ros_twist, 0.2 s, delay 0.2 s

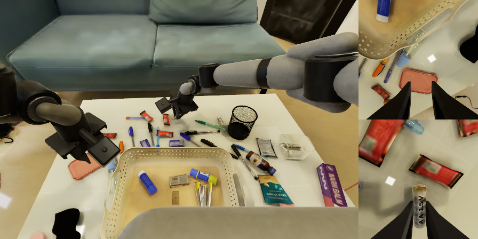R 561 64 33, 6 26 -96, 83 53 20, 15. L 298 270 157, -2 0 -100, -82 57 1, 24. Base. Camera 65 61 529, 69 -1 -72, 0 -100 1

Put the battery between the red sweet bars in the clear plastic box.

right_twist: {linear: {x: -0.151, y: -0.240, z: 0.101}, angular: {x: -0.07, y: 0.19, z: -0.40}}
right_gripper: {position: 0.000}
left_twist: {linear: {x: 0.000, y: 0.000, z: 0.000}, angular: {x: 0.00, y: 0.00, z: 0.00}}
left_gripper: {position: 0.024}
cmd_vel: {linear: {x: 0.000, y: 0.000}, angular: {z: 0.00}}
